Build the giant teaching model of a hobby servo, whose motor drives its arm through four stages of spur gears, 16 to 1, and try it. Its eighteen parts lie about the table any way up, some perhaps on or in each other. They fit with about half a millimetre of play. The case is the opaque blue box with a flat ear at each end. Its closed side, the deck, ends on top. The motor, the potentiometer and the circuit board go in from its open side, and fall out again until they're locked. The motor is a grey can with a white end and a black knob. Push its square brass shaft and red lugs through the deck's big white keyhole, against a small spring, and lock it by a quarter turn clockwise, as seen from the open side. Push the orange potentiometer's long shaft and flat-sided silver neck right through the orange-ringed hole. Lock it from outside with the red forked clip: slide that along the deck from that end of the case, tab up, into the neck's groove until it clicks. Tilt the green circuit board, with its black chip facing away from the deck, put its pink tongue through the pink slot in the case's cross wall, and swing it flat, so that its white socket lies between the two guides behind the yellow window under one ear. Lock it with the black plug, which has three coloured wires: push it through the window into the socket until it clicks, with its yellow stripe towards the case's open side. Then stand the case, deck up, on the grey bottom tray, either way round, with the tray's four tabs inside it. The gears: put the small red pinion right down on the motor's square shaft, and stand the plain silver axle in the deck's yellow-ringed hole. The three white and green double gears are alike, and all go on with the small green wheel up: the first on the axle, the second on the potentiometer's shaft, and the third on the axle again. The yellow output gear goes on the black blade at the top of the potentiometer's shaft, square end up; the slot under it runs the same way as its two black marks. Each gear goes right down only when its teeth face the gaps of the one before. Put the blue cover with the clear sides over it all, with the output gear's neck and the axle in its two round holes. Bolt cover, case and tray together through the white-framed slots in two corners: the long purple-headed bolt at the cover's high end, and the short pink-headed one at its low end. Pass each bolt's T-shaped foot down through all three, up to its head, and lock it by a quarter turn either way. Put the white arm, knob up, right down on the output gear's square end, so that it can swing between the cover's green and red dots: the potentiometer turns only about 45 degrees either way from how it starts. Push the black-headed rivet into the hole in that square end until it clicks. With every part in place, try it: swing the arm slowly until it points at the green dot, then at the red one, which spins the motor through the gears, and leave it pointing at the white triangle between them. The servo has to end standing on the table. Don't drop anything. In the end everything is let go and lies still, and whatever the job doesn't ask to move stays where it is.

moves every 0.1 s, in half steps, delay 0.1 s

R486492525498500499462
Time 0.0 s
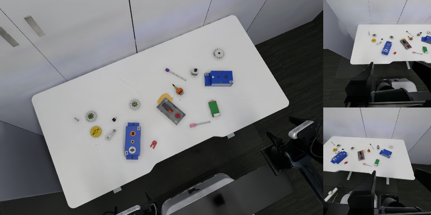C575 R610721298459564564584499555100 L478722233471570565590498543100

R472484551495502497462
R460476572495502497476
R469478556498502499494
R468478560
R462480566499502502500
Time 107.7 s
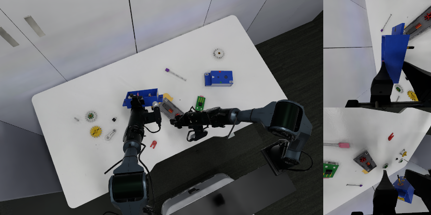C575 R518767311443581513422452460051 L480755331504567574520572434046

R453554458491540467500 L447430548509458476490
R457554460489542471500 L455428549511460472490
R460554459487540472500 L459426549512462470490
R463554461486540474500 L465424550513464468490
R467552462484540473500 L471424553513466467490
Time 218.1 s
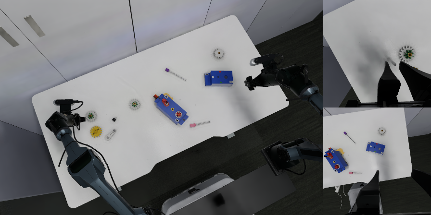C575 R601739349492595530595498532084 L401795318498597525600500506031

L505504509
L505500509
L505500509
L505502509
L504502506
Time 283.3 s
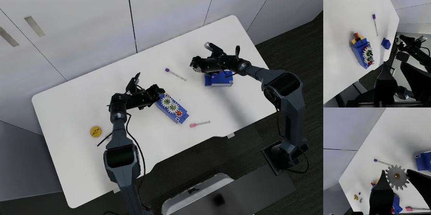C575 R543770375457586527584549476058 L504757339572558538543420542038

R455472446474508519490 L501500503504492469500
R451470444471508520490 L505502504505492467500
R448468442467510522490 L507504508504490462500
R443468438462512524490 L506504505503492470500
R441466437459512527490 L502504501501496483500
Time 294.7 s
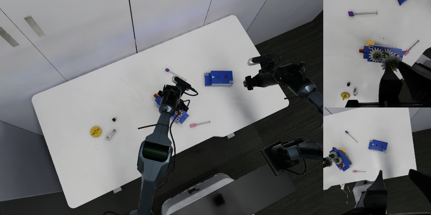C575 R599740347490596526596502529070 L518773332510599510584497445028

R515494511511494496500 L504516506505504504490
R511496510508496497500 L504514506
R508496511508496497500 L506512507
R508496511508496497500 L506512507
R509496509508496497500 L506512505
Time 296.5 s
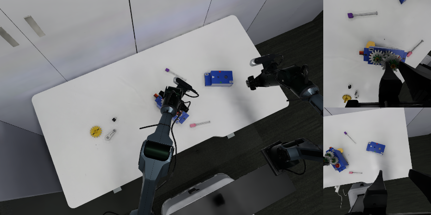C575 R601739349491595531595498532070 L519776332508599512582500443028

L495510502
L495508502
L496502505
L495498506
L496498505
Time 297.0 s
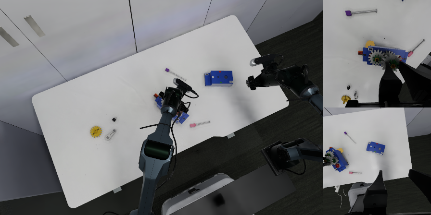C575 R601739349491595531595498532070 L519778332508599511582500443028

L496498505
L496498505
L496498505
L496498505
L496498505
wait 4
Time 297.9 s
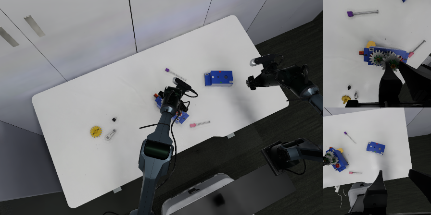C575 R601739349491595531595498532070 L518778333508599512583500444028

L503506495
L504512491
L504518491
L503522493
L505522494
L505522494
L505520494
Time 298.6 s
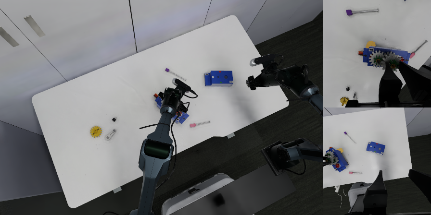C575 R601739349491595531595498532070 L518780333508599512583500444028

L503520493
L503526493
L503524493
L503524493
L503524493
L503524493
L503524493
L503524493
L503522495
L503522493
L503522493
L503522493
L503522493
L503522493
L503522493
L501518494
L498514495
L498508495
L498506495
L498502495
L497498496
L497496496
L497496496
L497496496
L497496496
L497496496
L497496496
L497496496
L499496497
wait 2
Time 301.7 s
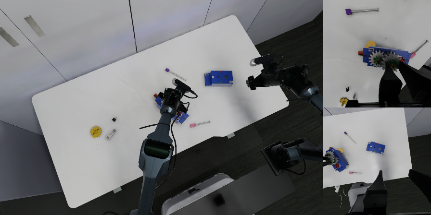C575 R601739349491595531595498532070 L518780332508599512583500444028

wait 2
L503502499
L507508499
L507508499
L505512498
L505516498
L505520498
L505524498
L505522498
L505520498
L506518496
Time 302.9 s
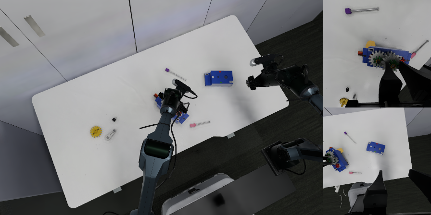C575 R601739349491595531595498532070 L518781332508599512583500444028

L506518496
L506518496
L504518495
L504516497
L504506500
hold
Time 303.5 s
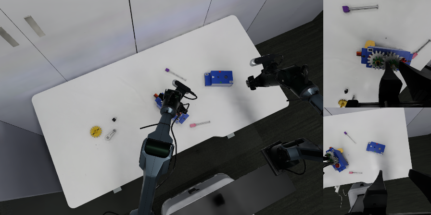C575 R601739349491595531595498532070 L518783332508599512583500444028

hold
hold
L503500499500502500514
L503500499500502500510
L501500498500500500506
L499498502
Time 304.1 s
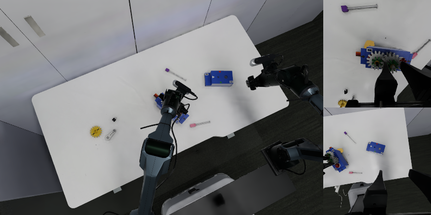C575 R601739349491595531595498532070 L519784332508599511583500444037

hold
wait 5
L496480500500500500515
L494462499500500500515
L493448497500500500508
L492438494
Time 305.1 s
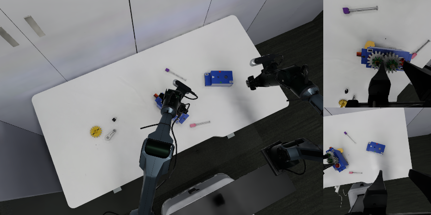C575 R601739349491595531595498532070 L519782332508599512583500444051

L466442484496498503500
L439452476495498506500
L422462472495498506500
L406478474493500510500
L402488474492504512500
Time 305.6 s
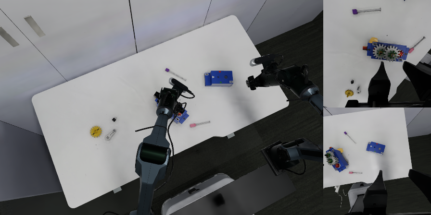C575 R601739349491595531595498532070 L510772330506599512583502445051

L401494471490506513500
L431494477491506509500
L433496478491506509500
L428498475491506509500
L412500472488506512500
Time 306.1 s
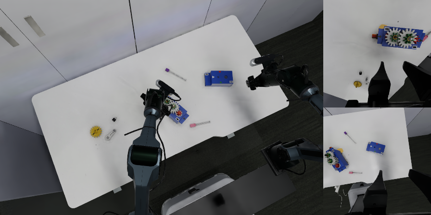C575 R601739349491595531595498532070 L496773326500600508581505441051

L430498476491504509500
L428498475489504508500
L424502473489506508500
L414504471489506510500
L434502476490504507500
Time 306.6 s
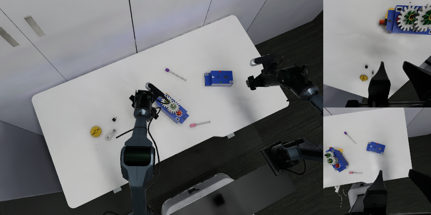C575 R601739349491595531595498532070 L481774323495600503578506438051

L430504474489504508500
L425506471488504507500
L413510468485506508500
L434510471489504506500
L432514470487502505500
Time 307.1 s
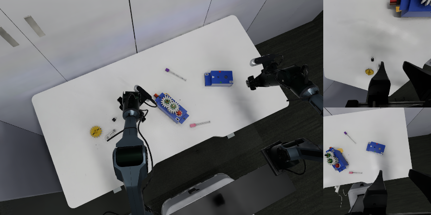C575 R601739349491595531595498532070 L469775320490600500576507435051

L426516470486502507500
L416520467486504507500
L434512476489504506500
L433512478489504506500
L426514479489504506500
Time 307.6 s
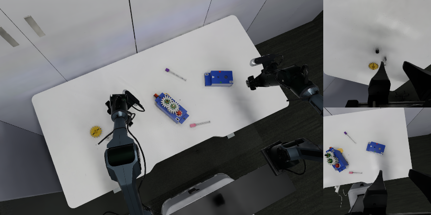C575 R601739349491595531595498532070 L454779315486599494574506433051

L415518474487504505500
L436512477489502504500
L432514475489502504500
L429518473489502504500
L426522474488504503500
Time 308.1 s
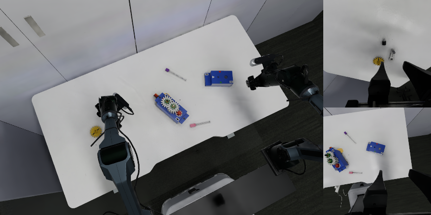C575 R601739349491595531595498532070 L442783312484598489572505431051

L439518476488502503500
L447518477490500502500
L457518480491498500500
L462518482493496501500
L466516482493496501500
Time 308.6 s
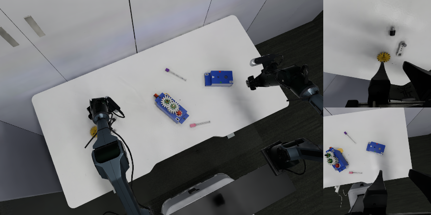C575 R601739349491595531595498532070 L432788310483597486572502430051

L471512482493496501500
L474510485494498499500
L477508487496498500500
L478506485494498499500
L478506485494496499500
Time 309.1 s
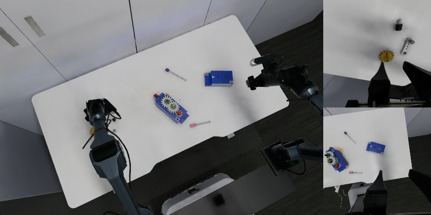C575 R601739349491595531595498532070 L428791308483597484573502431051

L479506488496496500500
L484504486
L488500488
L491498491
L491498491
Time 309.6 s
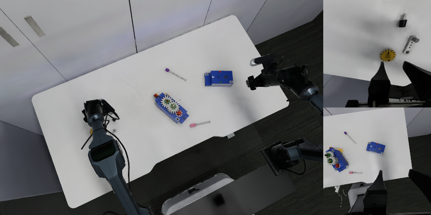C575 R601739349491595531595498532070 L427792308483597483573501432051

L493498492
L493496492
L493496492
L496498494
L498500495
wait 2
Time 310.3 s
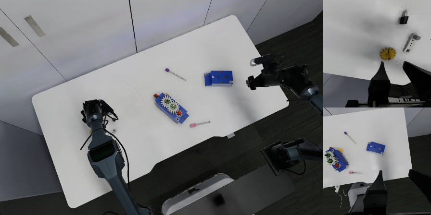C575 R601739349491595531595498532070 L426792307483597482574501433051

hold
L499516497498502499481
L497528496498502499481
L495532496500500500490
L494528499
L493522506
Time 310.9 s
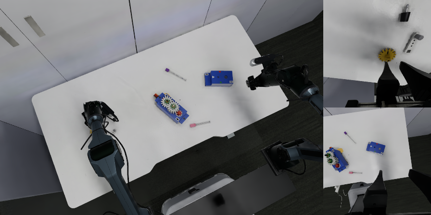C575 R601739349491595531595498532070 L426796305484596479573498432033

L495522506
L495520506
L495520506
L495520506
L497516507
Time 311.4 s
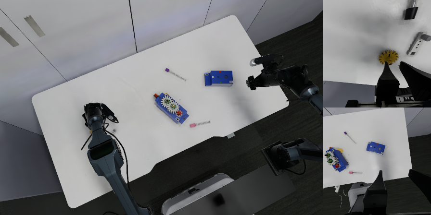C575 R601739349491595531595498532070 L425800304483596479573498432033

L496508509
L496504509
L496500509
L498500510
L498500510
L498500508
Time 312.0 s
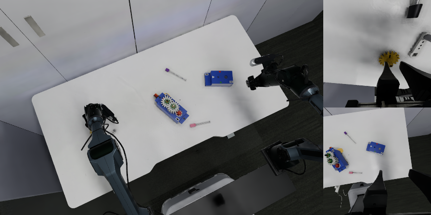C575 R601739349491595531595498532070 L425801304483596480573498432033

L499500506
hold
hold
hold
L500500500500502500467
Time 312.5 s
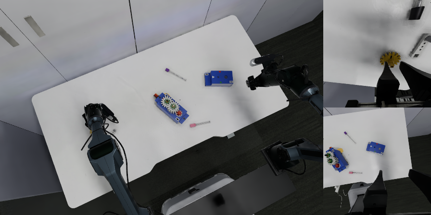C575 R601739349491595531595498532070 L425801305483597481574500432033

L500500500500500500467
L500500500500500500482
L500500500500500500492
L500500500500500500492
L500500500500500500492
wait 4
L500476500
L500452500
L524426511500518500492
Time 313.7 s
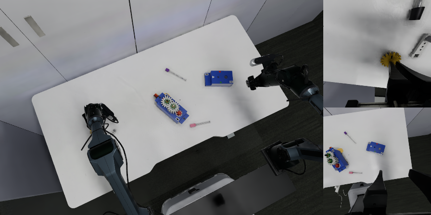C575 R601739349491595531595498532070 L424799306482597482574501432009

L549410518498534499492
L569412522495546496492
L582420527495550496492
L586430525495550497492
L586438523495550497492
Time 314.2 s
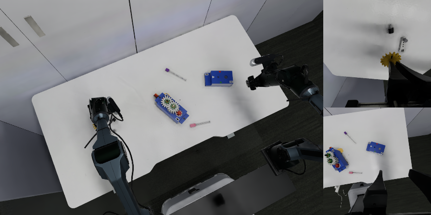C575 R601739349491595531595498532070 L434783312479597489553502415009

L586446520495548497492
L583452521495548497492
L563464512495534497492
L564470510494534499492
L570470511494536499492
